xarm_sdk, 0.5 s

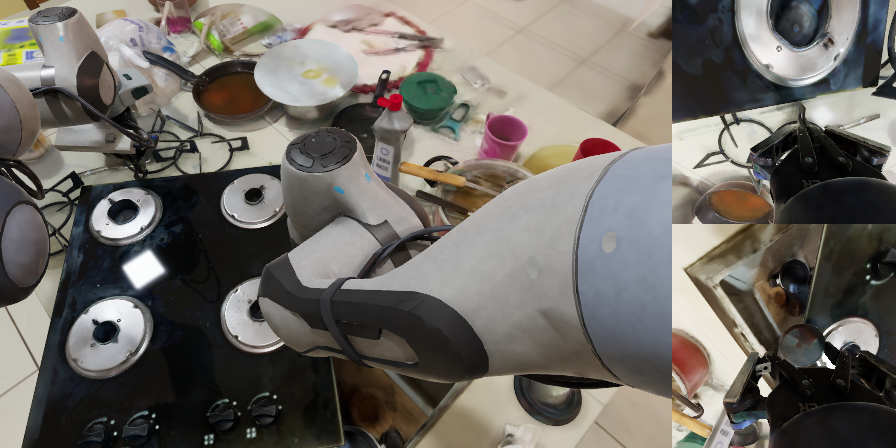R 430 26 104, -1 -1 -100, -34 94 0, 79. L 745 449 42, 0 1 -100, -1 100 1, 4. Camera 148 2 748, 55 2 -84, 4 -100 0
right.set_servo_cartesian([429.6, 25.6, 104.3, -179.9, -0.6, -160.2])
right.set_gripper_position(764)
left.set_servo_cartesian([745.2, 448.8, 42.3, 179.6, 0.1, -179.5])
left.set_gripper_position(38)

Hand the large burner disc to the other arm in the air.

right.set_servo_cartesian([448.1, 95.2, 102.6, -179.9, -1.2, -160.4])
right.set_gripper_position(626)
left.set_servo_cartesian([742.0, 434.6, 53.0, 180.2, 0.0, -174.6])
left.set_gripper_position(0)
